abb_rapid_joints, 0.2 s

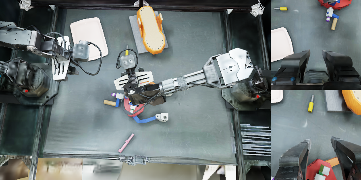R joints 12 35 -14 -47 81 100, 49 29 84, 73 4 -68, 20 -96 17, 37. L joints -1 -38 38 2 69 -4, 7 238 203, 1 -33 -95, -100 -3 -1, 24. Camera -284 22 937, 28 0 -96, 2 -100 1
T_ROB_R: MoveAbsJ [11.6,35.3,-14.1,-46.7,81.5,99.7], vmax, fine, tool0;
T_ROB_R: g_MoveTo 37.2;
T_ROB_L: MoveAbsJ [-1.2,-38.0,37.5,1.9,69.2,-3.6], vmax, fine, tool0;
T_ROB_L: g_MoveTo 24.5;

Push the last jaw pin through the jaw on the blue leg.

T_ROB_R: MoveAbsJ [10.2,41.4,-18.4,-52.1,83.3,106.4], vmax, fine, tool0;
T_ROB_R: g_MoveTo 37.0;
T_ROB_L: MoveAbsJ [-1.0,-38.0,38.2,0.8,69.1,-1.7], vmax, fine, tool0;
T_ROB_L: g_MoveTo 25.1;
